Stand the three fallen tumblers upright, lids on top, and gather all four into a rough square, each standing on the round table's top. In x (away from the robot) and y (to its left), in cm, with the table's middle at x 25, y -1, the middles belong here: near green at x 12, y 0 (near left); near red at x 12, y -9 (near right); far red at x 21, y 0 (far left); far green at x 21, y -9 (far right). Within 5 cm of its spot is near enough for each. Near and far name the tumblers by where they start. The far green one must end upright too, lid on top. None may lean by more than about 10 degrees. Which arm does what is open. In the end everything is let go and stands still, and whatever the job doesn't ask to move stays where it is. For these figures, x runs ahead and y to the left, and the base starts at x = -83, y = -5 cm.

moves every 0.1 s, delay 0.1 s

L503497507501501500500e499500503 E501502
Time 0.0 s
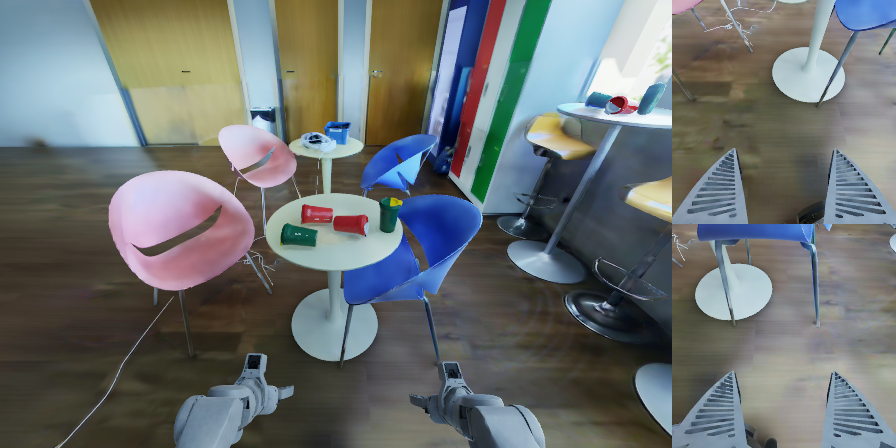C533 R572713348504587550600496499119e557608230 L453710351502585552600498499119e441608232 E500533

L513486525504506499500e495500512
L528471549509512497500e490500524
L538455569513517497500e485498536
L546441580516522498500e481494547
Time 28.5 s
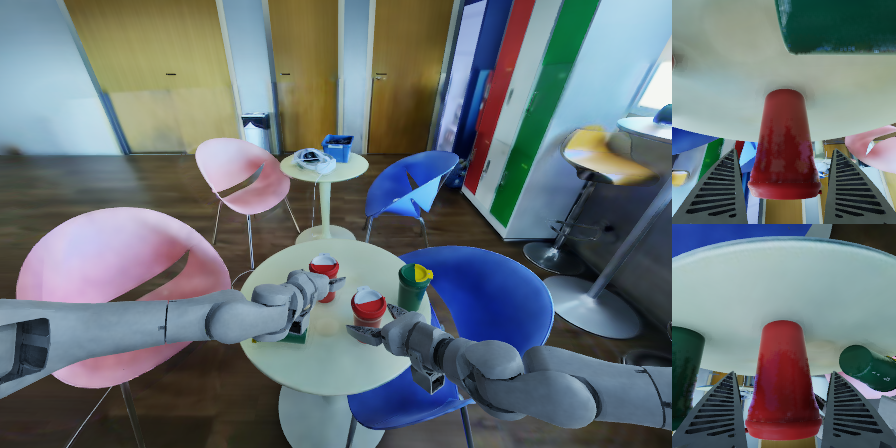C533 R516642364456553573414499449118e621565259 L485638398522553582403500526119e397554297 E500533

R507491489 L497491487
R507491489 L497491487
R505495493 L498495491
R505495492 L498495491
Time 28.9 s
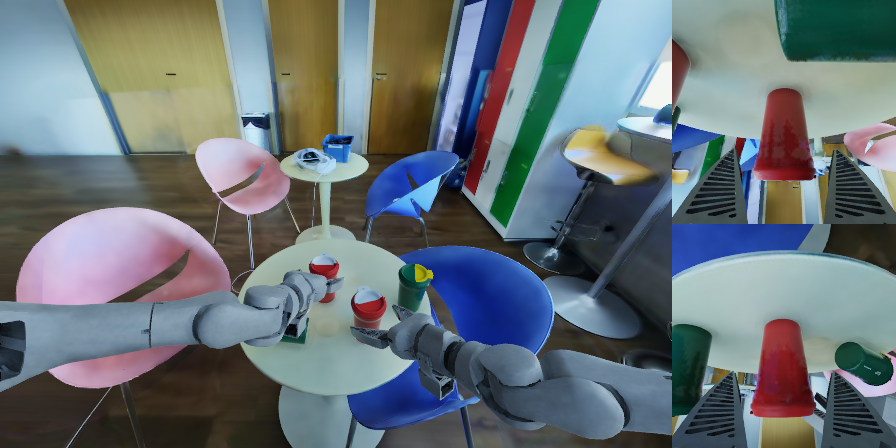C533 R518639360456553573414499449118e623561256 L484635394522553582403500526119e394552294 E500533

R506493490 L498493489
R507492489 L498491487
R507492489 L497491487
R507492489 L497492487
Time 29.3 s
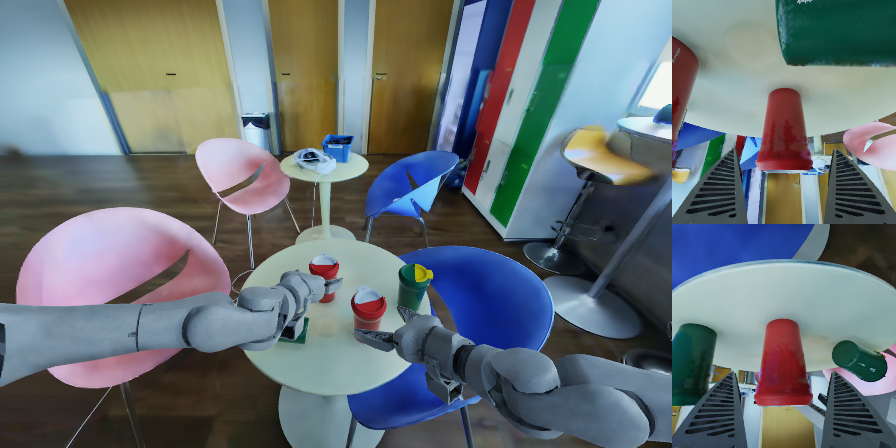C533 R520635357456553573414499449118e625558253 L483631390522553582403500526119e391550292 E500533

R507491489 L497492487
R506491489 L497492487
R506492488 L497492487
R504495492 L498495491
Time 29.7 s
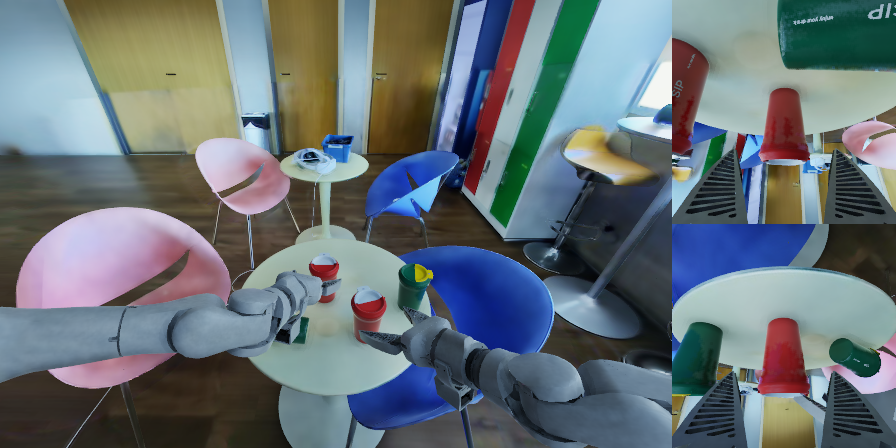C533 R523632352456553573414499449118e627554249 L482628385522553582403500526119e389548290 E500533

R502498497 L500498496
hold
L501500498
L501500498
L501501498
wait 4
R502500501496504506500 L499500499497498496500
R504500502493508512500 L497499498494496493500
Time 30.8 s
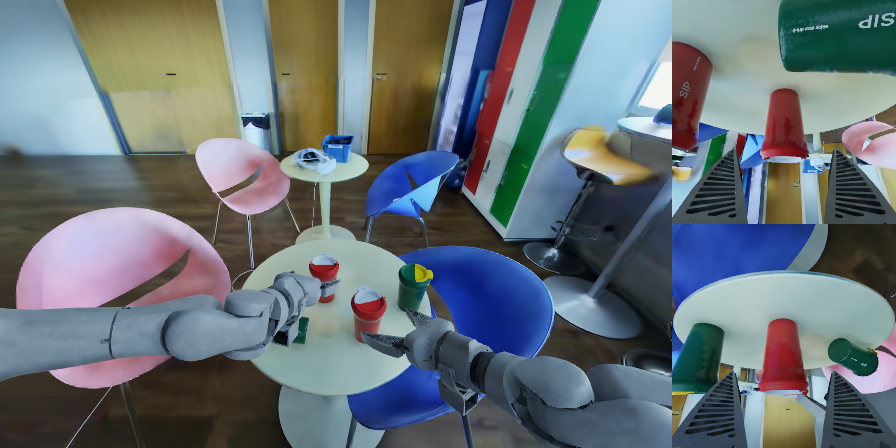C533 R523632351457553573413495452118e627552248 L481628384522554581403502525119e388547289 E500533

R505500505492511514500 L497496499493494491500
R505498504495505509500 L498496500496496494500
R504498503495504510500 L498496501496497494500
R506500502492507514500e501480507 L496497499494495493500
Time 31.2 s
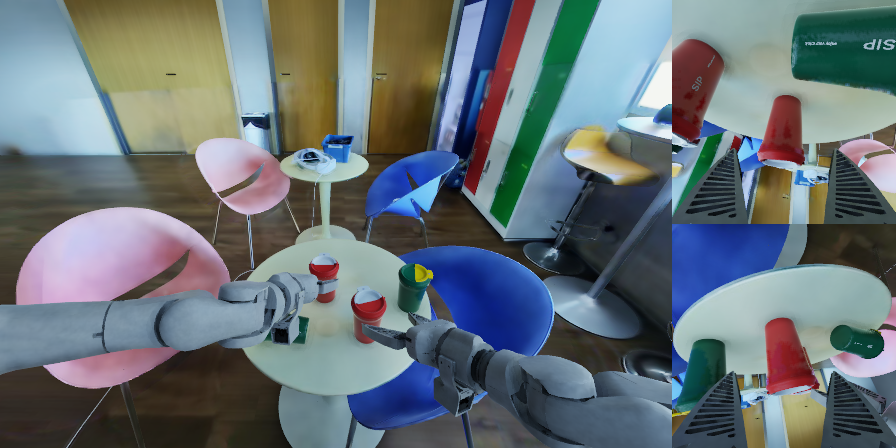C533 R524634351457554572410477464118e628551248 L480629382522560577403513518119e386545288 E500533

R508492512493509516500e501478508 L495494500493494492500
R510481523494511518500e501480508 L494495499493493492500
R511477528495513518500e501485506 L494494500493493492500
R510477530496512516500 L494495498493493492500
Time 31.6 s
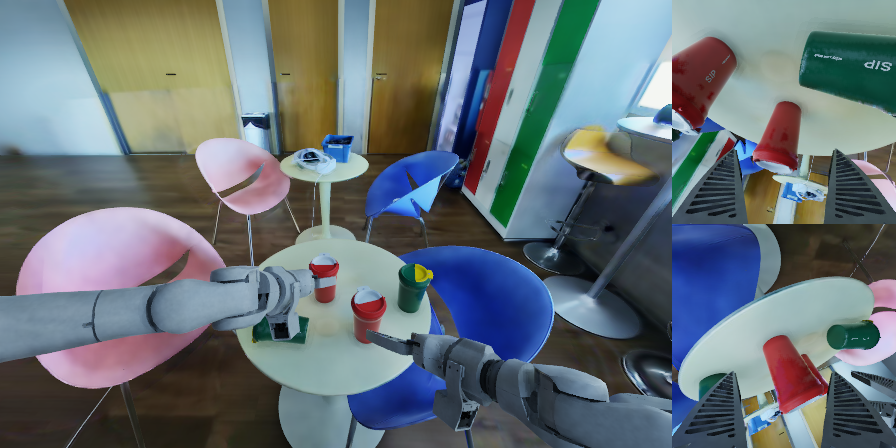C533 R527636350456556570412456479118e628547249 L478628381522565572403524508119e385543287 E500533

R508488518494510515500 L492494499493493492500
R509493513493510515500 L492495498493492492500
R510491515494510515500 L492494498493492492500
R510492515494510514500 L491495497493492493500
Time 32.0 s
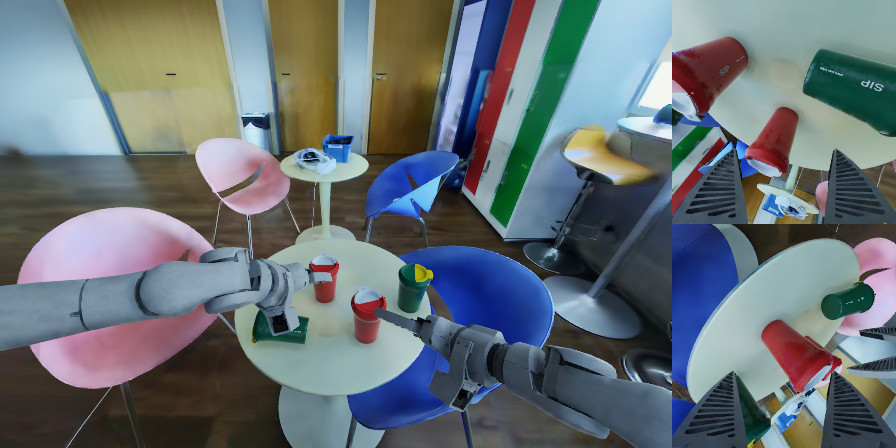C533 R531633355454554571425434501118e628543249 L475628378523572566407536493119e383539285 E500533

R511492516493510514500 L490495498493492493500
R511494514492510514500 L489495497493492493500
R511491517493509514500 L489495498493491494500
R510492515493509515500 L490495498493491494500
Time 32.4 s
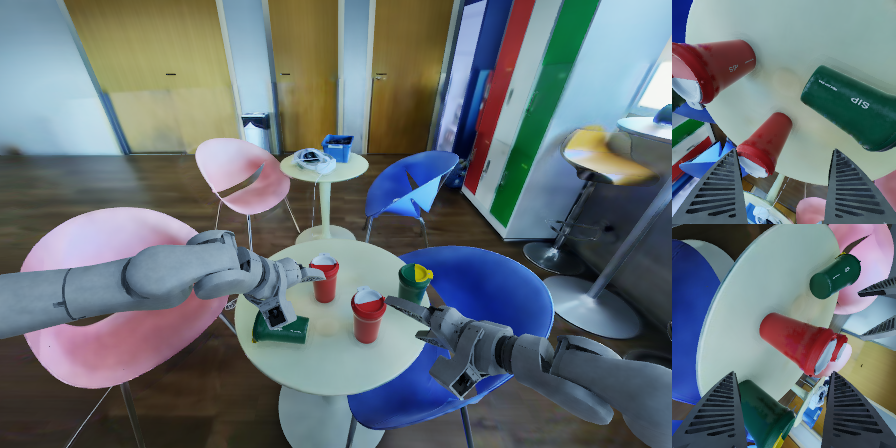C533 R535634358454554570441422522118e628540250 L471627376523577560412543478119e381536283 E500533

R510491516494510514500 L490495497493491494500
R511493514493510514500 L488496497493491494500
R511497510492509515500 L488496497493491494500
R511493514493509514500 L488497497493491495500
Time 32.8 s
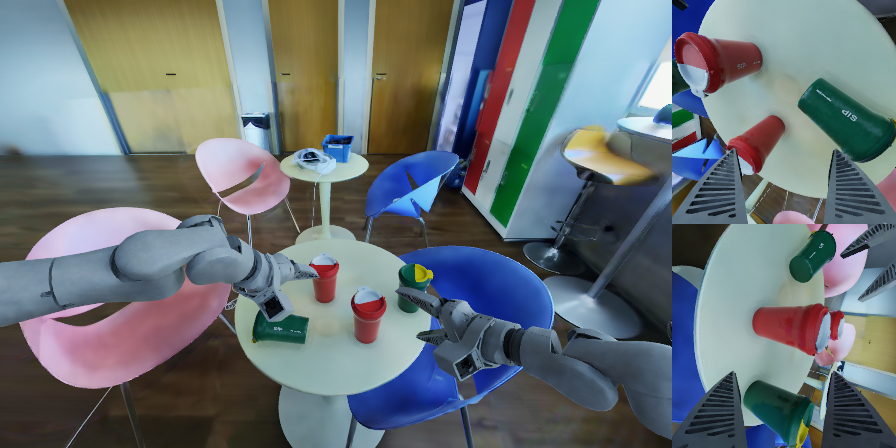C533 R540633362453553570464416540118e628538250 L468627372523582553420547463119e380534281 E500533

R511494514492510514500 L487497498493490495500
R510495513492510515500 L487497498493490495500
R511496511492509515500 L486497499493490496500
R512497511491509514500 L486498499493489496500
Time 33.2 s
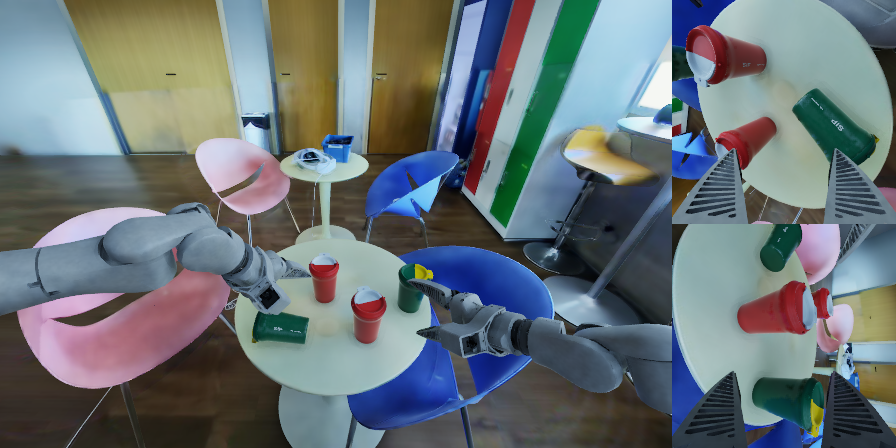C533 R544633366452553570488417555118e628537251 L465626369523586546428547448119e379532280 E500533

R511495512491510514500 L487498498493489496500
R511495512492510514500 L488499498493490496500
R511495512492510514500 L488499499493490496500
R511495512491510514500 L488499499492489497500
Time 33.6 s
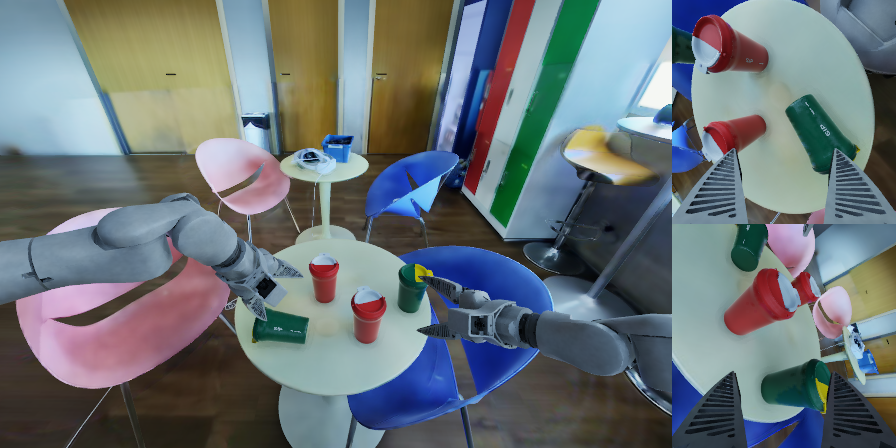C533 R549632369452553569513426566118e628536251 L461627367522589539439544434119e379530279 E500533

R510496511491510514500 L488499498492489497500
R510497510491510514500 L491499499493489496500
R509500507491509514500 L491500499493489497500
R506499505495505508500 L494499501496493499500
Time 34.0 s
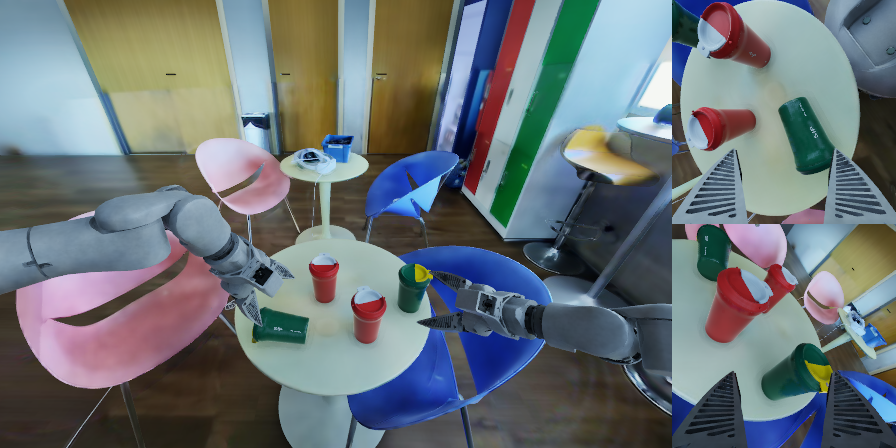C533 R553632373451553569537441572118e628537252 L457627364521593531452537421119e379530280 E500533

R505500504495505508500 L496499502497494499500
R506498506493508511500 L495500500495492498500
R506499505494506508500 L495500501496493498500
R505499505494505508500 L496500501496493498500
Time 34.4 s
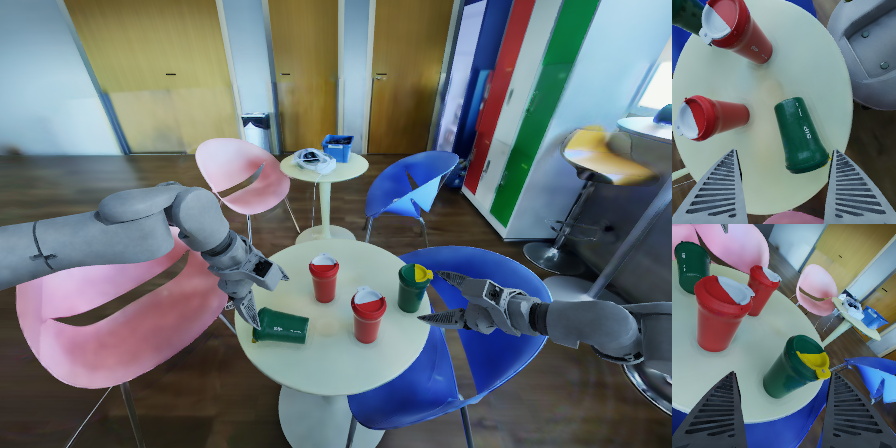C533 R555632374451554568549453573118e628537252 L455628364520594527459533415119e380530281 E500533

R506498506494507510500 L495501500495492498500
R505499505494506509500 L495501501495493499500
R504499504494506509500 L496501501495493499500
R504498505494507509500 L498501501495492499500
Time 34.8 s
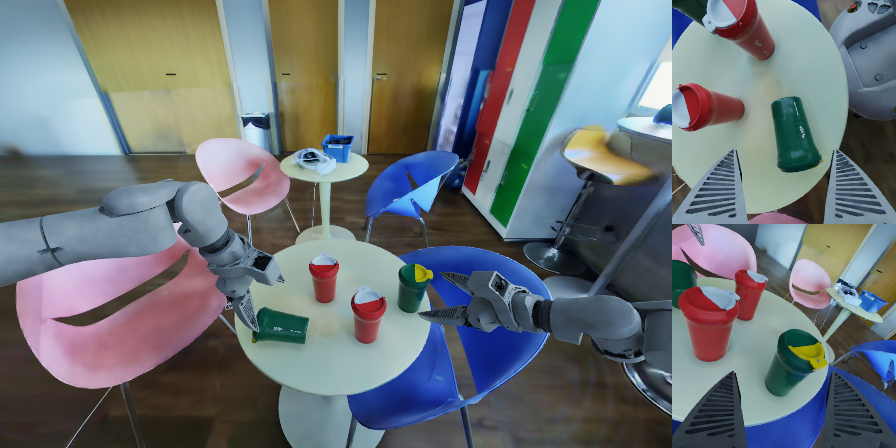C533 R557632375450553568560465572118e628537252 L454629363520595522467528410119e380530282 E500533

R504498505494506508500 L498501502496492499500
R503498504497503505500 L499499502498496499500e502492505
R504498504497504505500 L498500502497496499500e503490506
R503498504495505507500 L496496508498494499500
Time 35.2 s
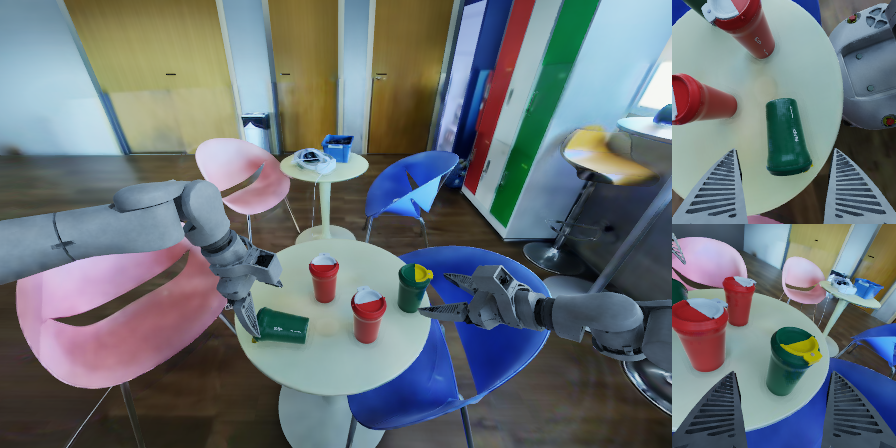C533 R558632376449553568569479569118e628537253 L453630361520597517475521406119e382530285 E500533

R503498504495506507500 L497498507498493499500
R504499504496505506500 L499501502497494500500
R502499503497503504500 L499501501498496500500
R502499503498502502500 L500502502499497500500
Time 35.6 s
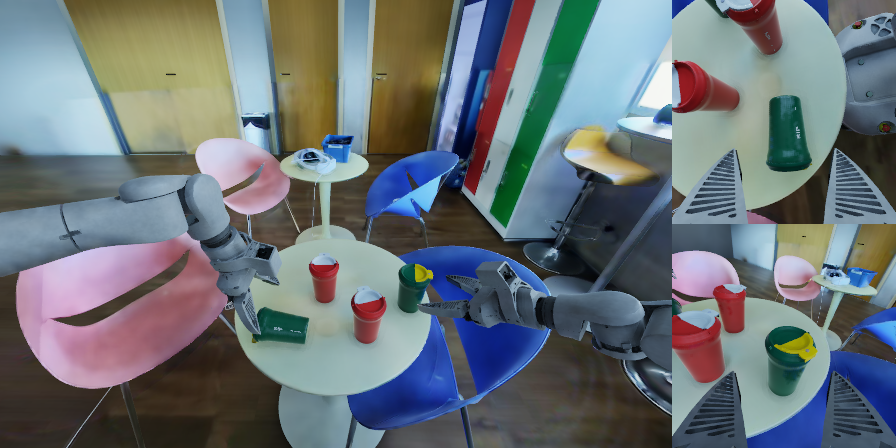C533 R559632377449553567575489565118e628538253 L453630362519597515482518403119e383528287 E500533

R501498503499502502500 L499502502499497500500e503492505
R501497504499502503500 L500503501498498500500e503490506
R500497503499501503500 L499495510501498500500
R501497503499501502500 L499498508501497499500
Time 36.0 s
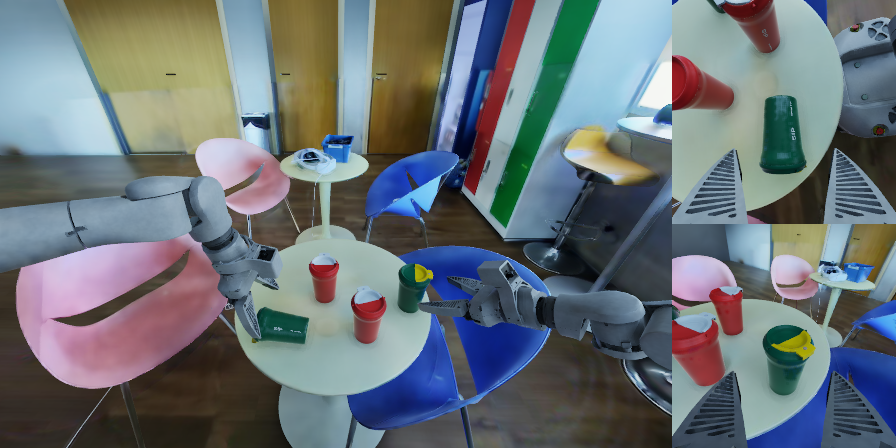C533 R559632377449554567577494564118e628538253 L453631361519597513484516403119e384527289 E500533

R502497504499502502500 L499501503499497499500
R502497504499502502500 L498502503499497500500
R501497504499502503500 L499502502
R502498504498502503500 L500502501499498500500e503492505
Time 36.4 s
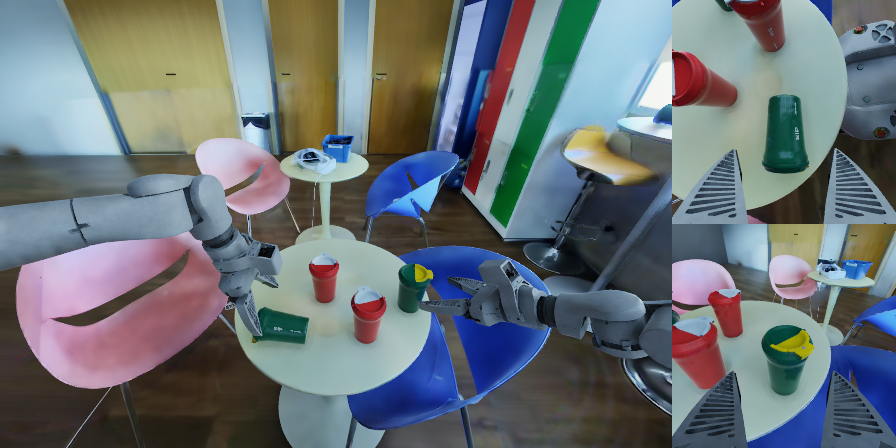C533 R559632377448553567578498562118e628538253 L453632362519597512487515402119e384526289 E500533

R502498503 L500502502499497500500e504491506
R501498503 L499494510
R501497504 L499497507
R501497504 L499500503
